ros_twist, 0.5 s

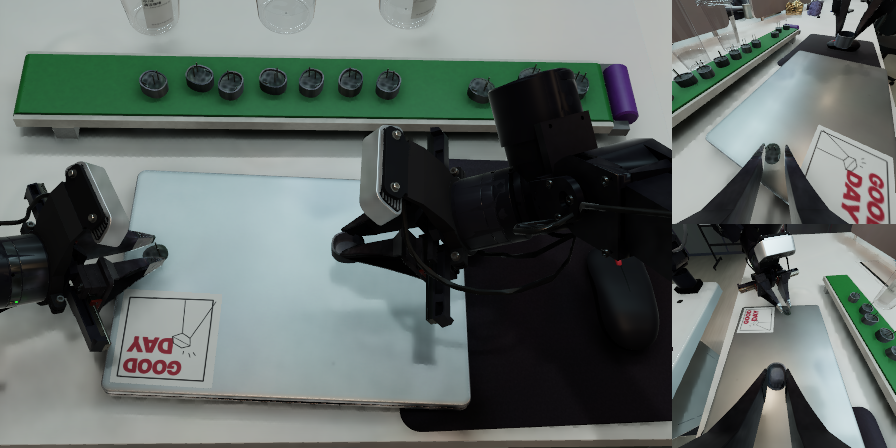R 322 -59 108, 6 83 -55, 100 -8 -2, 23. L 344 129 43, 39 -79 -47, -89 -45 1, 24. Camera -2 -4 724, 48 -5 -87, -2 -100 5

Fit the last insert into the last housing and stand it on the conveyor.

right_twist: {linear: {x: 0.000, y: 0.000, z: 0.000}, angular: {x: 0.00, y: 0.00, z: 0.00}}
right_gripper: {position: 0.000}
left_twist: {linear: {x: 0.003, y: -0.004, z: -0.008}, angular: {x: 0.00, y: 0.00, z: 0.00}}
left_gripper: {position: 0.023}
